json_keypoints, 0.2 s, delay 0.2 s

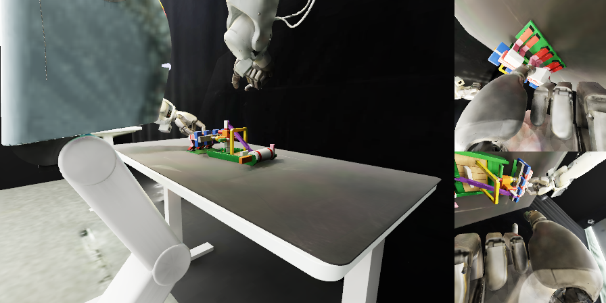R 425 -88 260, 8 73 -68, -96 24 15, 28, tips -37 -77 202, -33 -110 201, -18 -75 101, 2 -78 93, 20 -85 82. L 446 212 65, 7 -65 -75, 99 12 -1, 13, tips -42 89 192, -42 110 193, -21 77 100, 0 79 94, 18 86 83. Camera -139 -683 200, 63 75 -19, 77 -64 0
{"right": {"points": [415.6, -176.0, 341.4, 448.0, -94.2, 256.4, 401.8, -82.7, 263.4], "thumb": [-37.0, -77.1, 201.8], "index": [-32.6, -109.6, 200.6], "middle": [-17.5, -75.4, 101.5], "ring": [2.2, -77.7, 93.4], "little": [20.0, -84.8, 81.7]}, "left": {"points": [437.3, 290.8, 155.0, 462.4, 214.4, 64.4, 429.7, 210.3, 64.8], "thumb": [-42.3, 88.9, 192.0], "index": [-42.4, 110.3, 193.1], "middle": [-20.6, 77.5, 100.0], "ring": [-0.4, 79.2, 93.9], "little": [17.9, 86.0, 82.7]}}

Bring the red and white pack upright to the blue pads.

{"right": {"points": [415.4, -176.0, 341.5, 448.8, -94.4, 256.3, 400.9, -82.4, 263.6], "thumb": [-36.7, -77.8, 201.6], "index": [-32.6, -109.5, 200.6], "ring": [2.3, -77.5, 93.5]}, "left": {"points": [438.1, 285.2, 154.2, 456.3, 208.1, 63.5, 436.5, 205.6, 63.8], "thumb": [-42.3, 88.8, 192.0]}}
